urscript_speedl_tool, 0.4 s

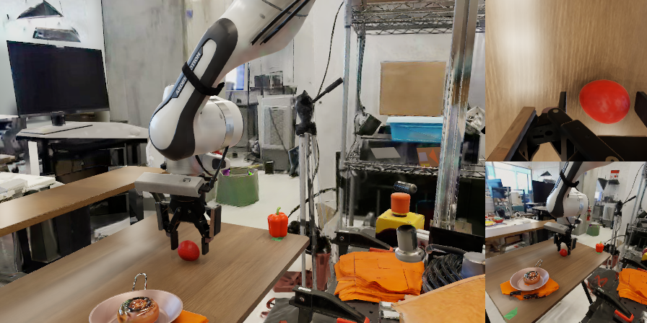R -113 374 881, 1 100 -2, -93 2 38, 71. Camera 398, 0 20 98, 100 0 0

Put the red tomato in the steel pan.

speedl(in_tool([0.000, 0.000, 0.006, 0.00, 0.00, 0.00]), a=5)
rq_move(175)
